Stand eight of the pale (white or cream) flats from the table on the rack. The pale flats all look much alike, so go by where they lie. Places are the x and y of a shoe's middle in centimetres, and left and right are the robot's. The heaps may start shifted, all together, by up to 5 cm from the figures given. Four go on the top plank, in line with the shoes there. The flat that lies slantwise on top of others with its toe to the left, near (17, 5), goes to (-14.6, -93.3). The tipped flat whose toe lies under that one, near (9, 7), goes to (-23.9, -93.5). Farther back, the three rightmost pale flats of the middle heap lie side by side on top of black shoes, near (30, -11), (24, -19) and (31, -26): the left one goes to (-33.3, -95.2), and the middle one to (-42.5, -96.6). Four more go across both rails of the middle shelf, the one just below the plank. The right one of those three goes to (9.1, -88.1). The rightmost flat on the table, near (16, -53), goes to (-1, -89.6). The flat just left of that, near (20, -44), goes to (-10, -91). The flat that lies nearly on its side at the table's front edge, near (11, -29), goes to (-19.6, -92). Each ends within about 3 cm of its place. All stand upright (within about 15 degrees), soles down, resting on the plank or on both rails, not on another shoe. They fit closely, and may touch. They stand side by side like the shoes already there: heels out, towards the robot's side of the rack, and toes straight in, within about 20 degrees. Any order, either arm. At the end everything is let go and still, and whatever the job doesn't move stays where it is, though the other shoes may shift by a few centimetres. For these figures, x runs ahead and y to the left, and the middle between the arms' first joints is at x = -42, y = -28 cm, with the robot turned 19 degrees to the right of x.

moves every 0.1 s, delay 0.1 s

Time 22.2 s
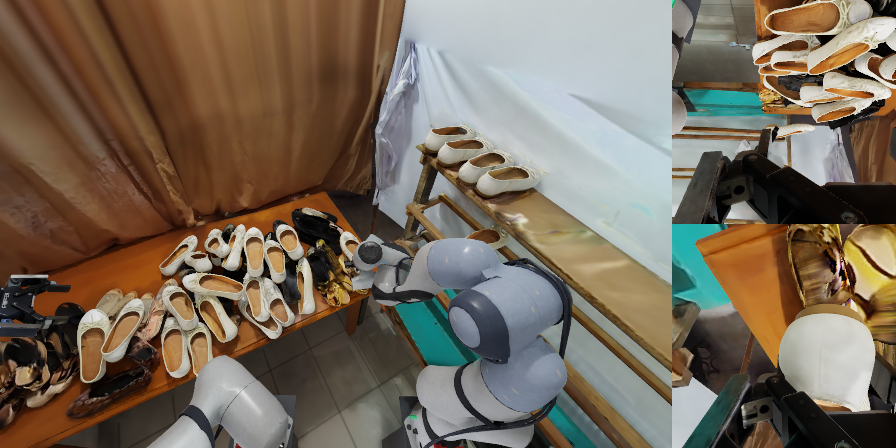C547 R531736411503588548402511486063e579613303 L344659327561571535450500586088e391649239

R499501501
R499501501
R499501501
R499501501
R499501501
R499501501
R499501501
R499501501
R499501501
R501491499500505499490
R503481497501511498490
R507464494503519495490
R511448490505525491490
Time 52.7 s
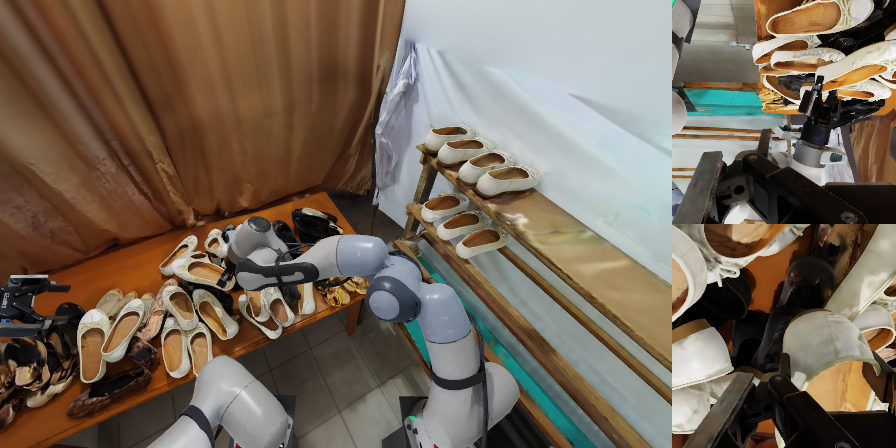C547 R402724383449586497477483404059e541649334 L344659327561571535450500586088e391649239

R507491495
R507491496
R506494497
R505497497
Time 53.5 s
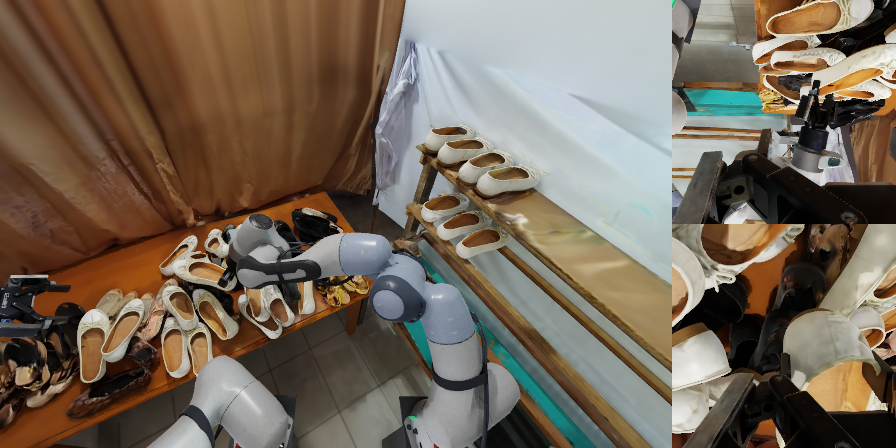C547 R404722381450586495477481405059e543646333 L344659327561571535450500586088e391649239

R498500502
R498499502
R498499502
R497499501
R497499501
R497499501
R497499501
R498500501
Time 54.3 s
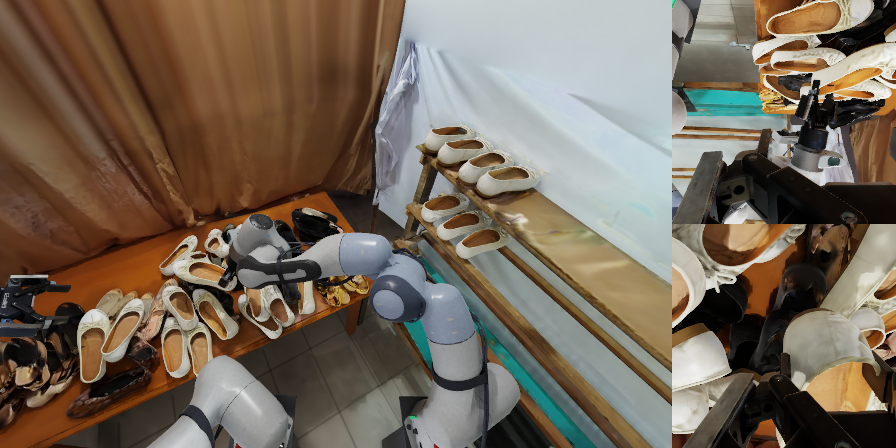C547 R404722381450586495477482404059e543646334 L344659327561571535450500586088e391649239

R498500501
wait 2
R509490497500506499490
R519480493500511499490
R538463487499521497490
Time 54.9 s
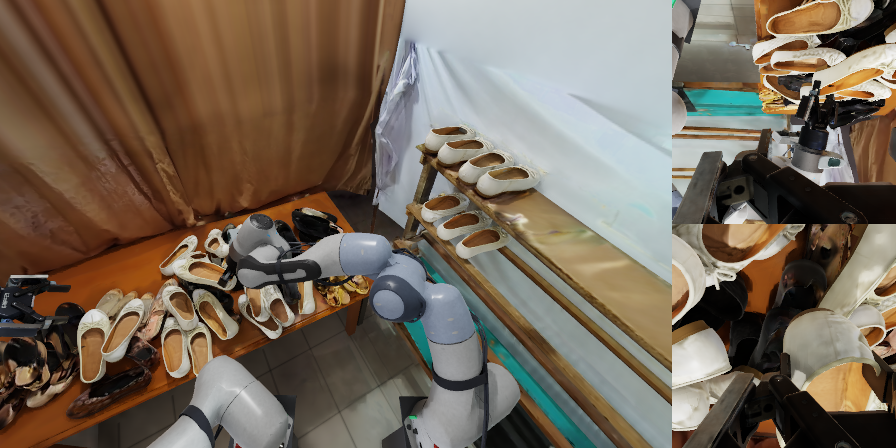C547 R404721382448586496476481405059e543645332 L344659327561571535450500586088e391649239

R557450481499529494490
R574441477500535491490
R584437476500539490490
R588438476500541490490
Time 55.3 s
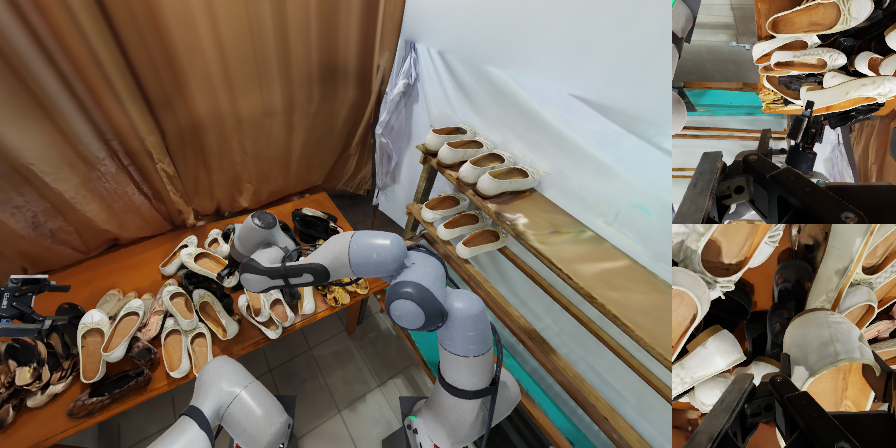C547 R412706377450586506453479414059e550631322 L344659327561571535450500586088e391649239

R590441477500542490490
R588443478499542490490
R584443478499542491490
R581442479499542492490
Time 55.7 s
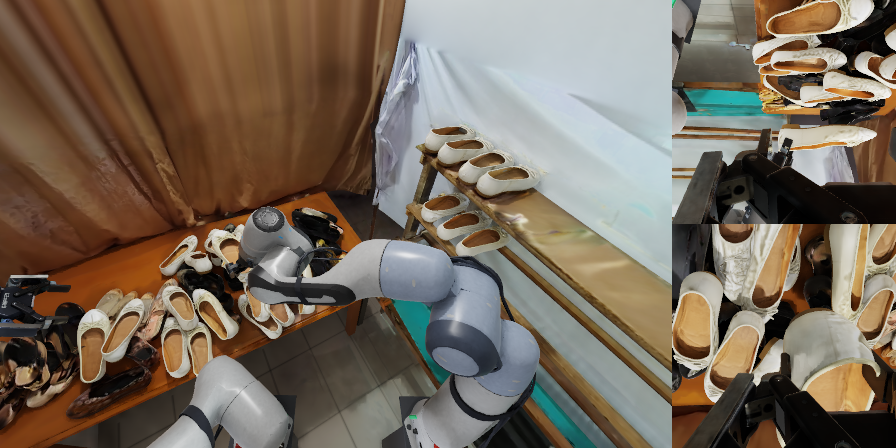C547 R434686370463590522422483440059e562615300 L344659327561571535450500586088e391649239

R579441480500542493490
R581440481500542493490
R582439482501542494490
R584438484501541494490
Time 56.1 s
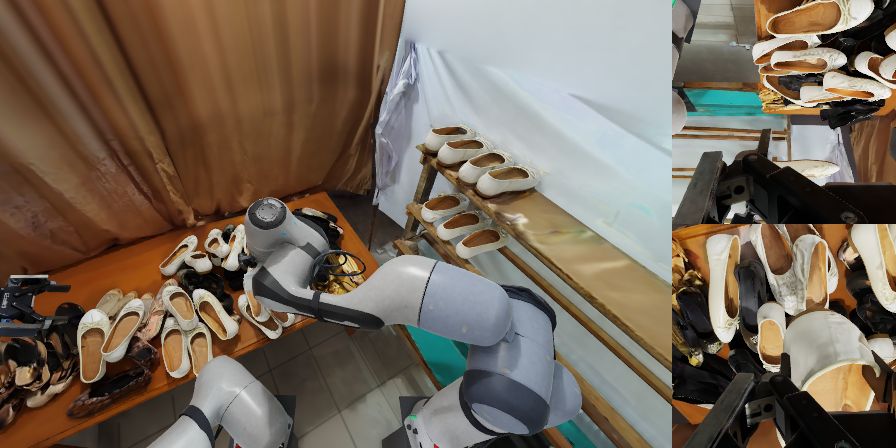C547 R454669363481593530404488476059e571610282 L344659327561571535450500586088e391649239

R585436486501539495490
R586436488501538496490
R586437488501537497490
R586440488501535498490
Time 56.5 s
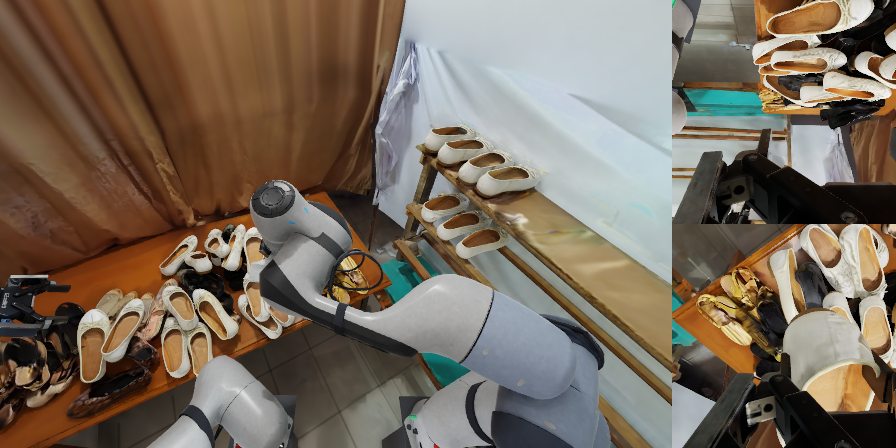C547 R477651356498594534401494512059e577610270 L344659327561571535450500586088e391649239

R587441487501534498490
R588444487501532499490
R590445487501531500490
R591448487502529501490
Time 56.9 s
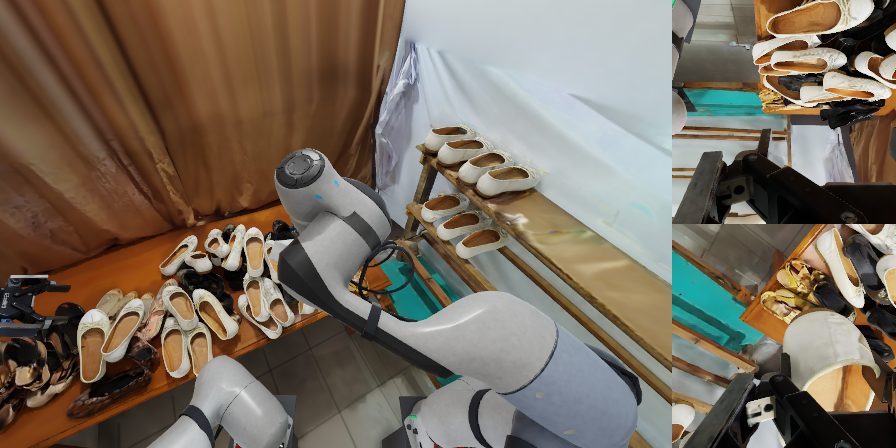C547 R501635352511594532409497540059e581611261 L344659327561571535450500586088e391649239

R593450487502528501490
R594453487502527502490
R595455488502526502490
R597458490503525502490
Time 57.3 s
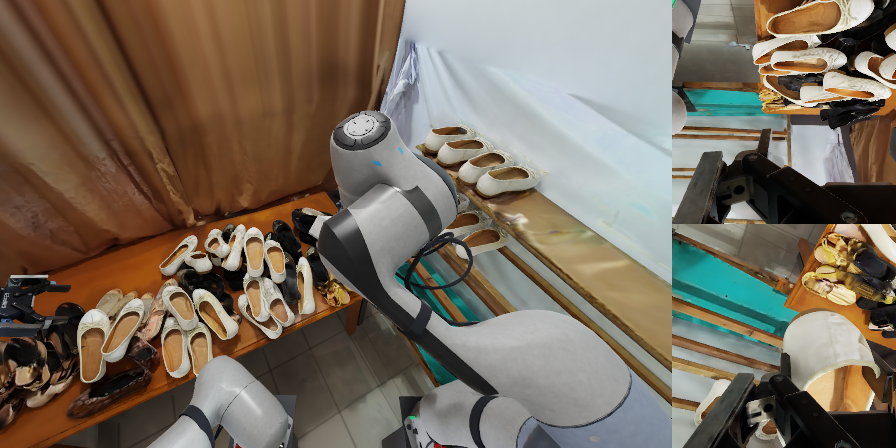C547 R526621348517594529420496560059e584613253 L344659327561571535450500586088e391649239

R598460492503524501490
R600465498503522499490
R603469503502520498490
R603476511502517497490
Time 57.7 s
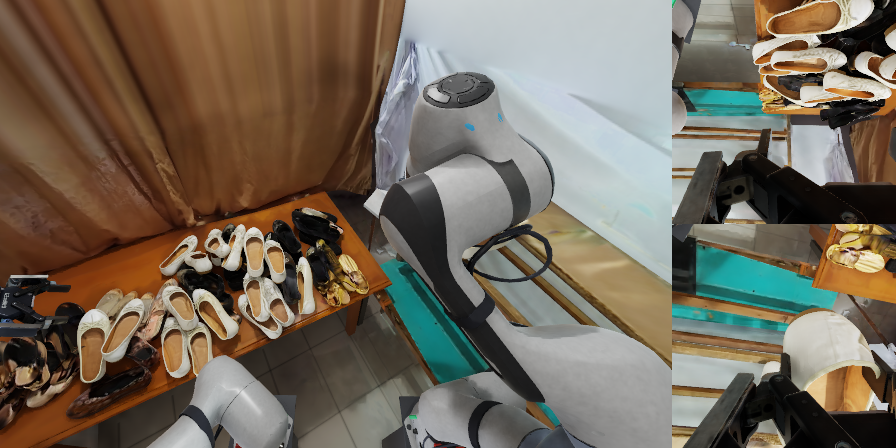C547 R552610346518595526434492575059e586615249 L344659327561571535450500586088e391649239

R603482517501516497490
R600491524501513497490
R596497530501511497490
R591503538501508496490
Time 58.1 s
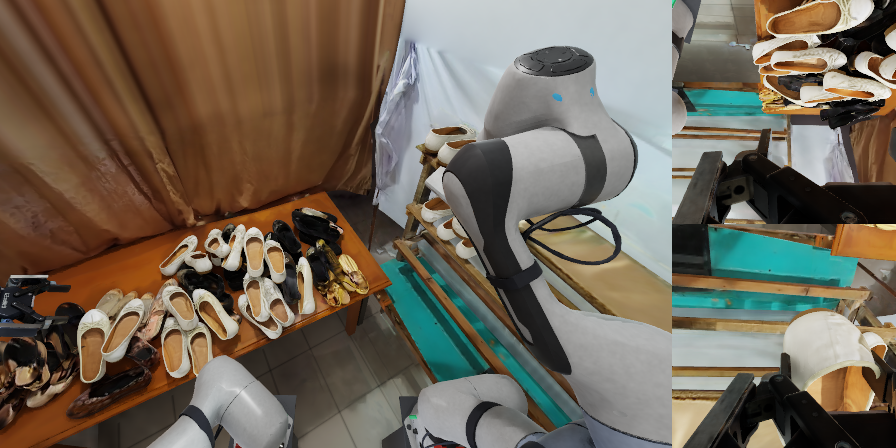C547 R579606351520595525443491582059e587615249 L344659327561571535450500586088e391649239

R588509544501506495490
R585514548500505495490
R585516549499505495490
R581516546499505495490
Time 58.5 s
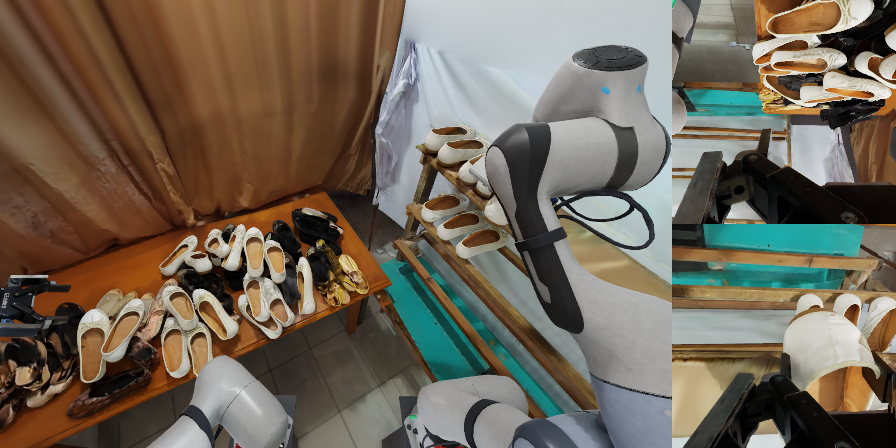C547 R601608363520595526445489583059e589614252 L344659327561571535450500586088e391649239

R577514542499504495490
R568512536499504495490
R560509530499504494490
R549509525499504494490
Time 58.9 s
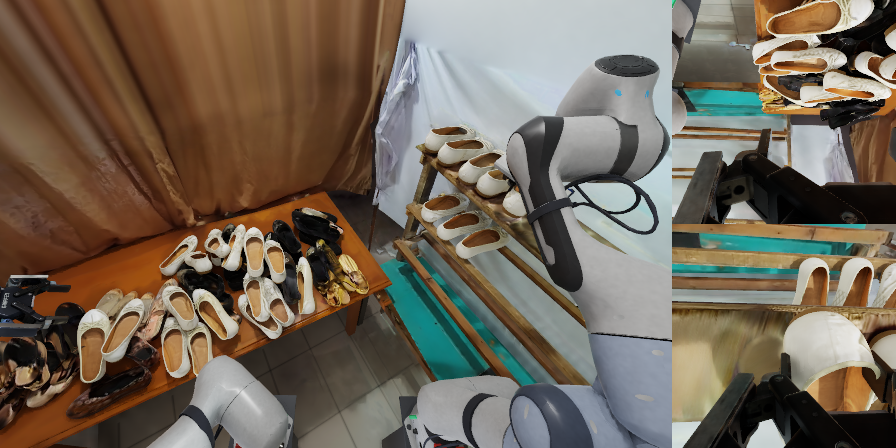C547 R620614376519595525446489583059e591612259 L344659327561571535450500586088e391649239

R541510522499504494490
R530513517499504495490
R522517514499504495490
R517518509499504495490
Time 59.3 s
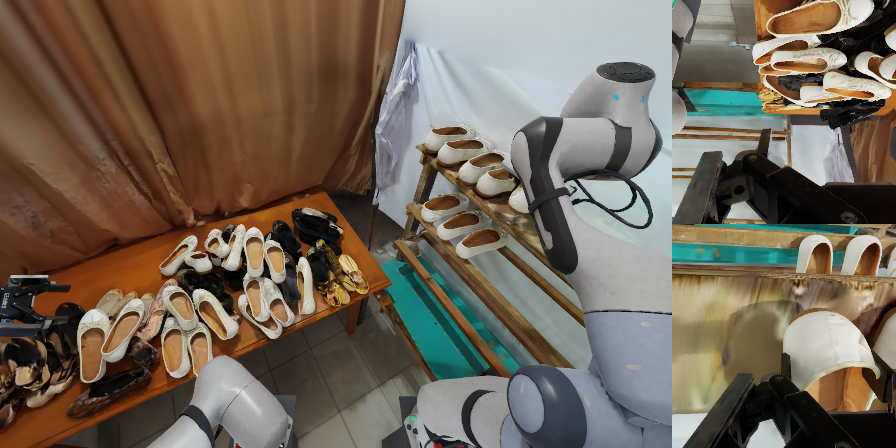C547 R627618382520595525446489583059e591611263 L344659327561571535450500586088e391649239

R515518505499504495490
R514517504500503495490
R514517503500503495490
R513513502500503495490
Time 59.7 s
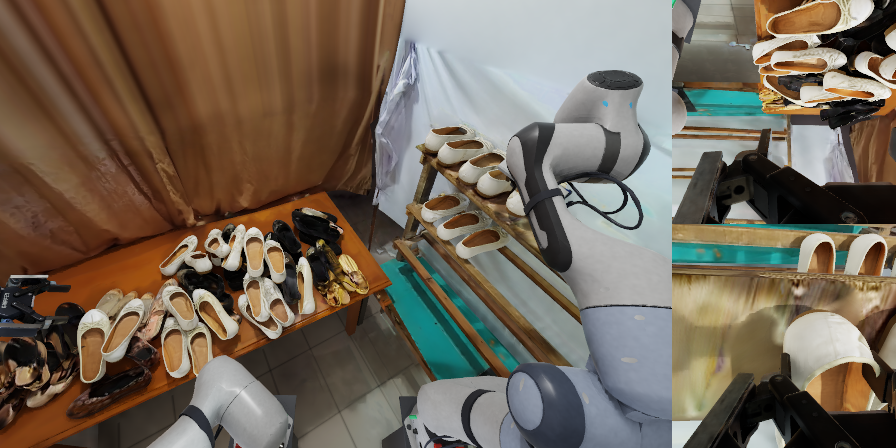C547 R628622383520595524446490584059e591611264 L344659327561571535450500586088e391649239

R512509501501504495490
R512507500501504495490
R512505500501504495490
R512505500501504495490
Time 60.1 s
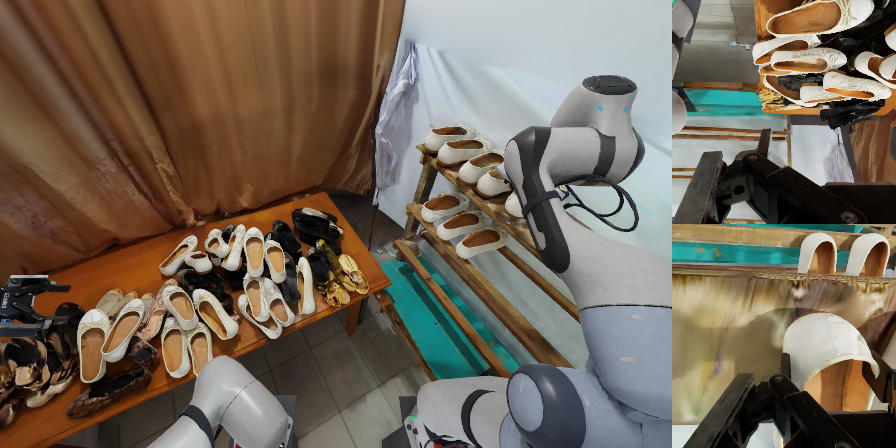C547 R628623384520595524446490584059e591611263 L344659327561571535450500586088e391649239

R512504499500504495490
R509503498500503496490
R506500496500503498490
R503498495
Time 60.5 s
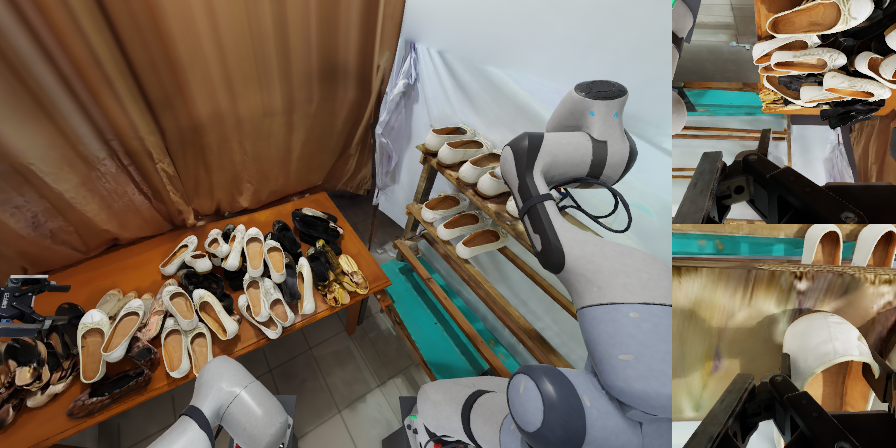C547 R631625385524594524447492585059e591611263 L344659327561571535450500586088e391649239

R502498496
R500498497
R500499498
hold
